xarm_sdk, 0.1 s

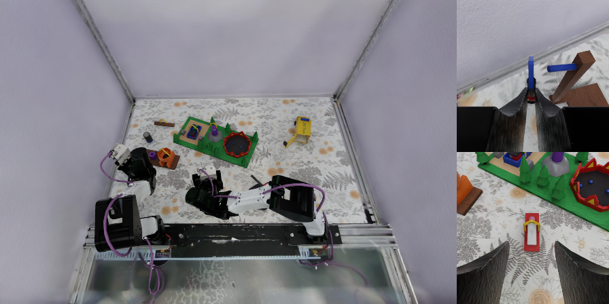R 227 116 101, 95 17 -26, 17 -98 0, 58. L 272 475 115, 46 85 -26, 88 -47 1, 9. Camera -170 14 965, 51 2 -86, 0 -100 -2
right.set_servo_cartesian([226.9, 116.0, 101.1, -179.3, -74.9, 9.2])
right.set_gripper_position(557)
left.set_servo_cartesian([272.3, 475.0, 114.5, 178.5, -75.0, 63.1])
left.set_gripper_position(82)

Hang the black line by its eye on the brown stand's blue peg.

right.set_servo_cartesian([226.9, 116.2, 101.3, -178.8, -74.9, 8.9])
right.set_gripper_position(546)
left.set_servo_cartesian([274.3, 474.4, 113.8, 179.0, -74.9, 62.5])
left.set_gripper_position(0)
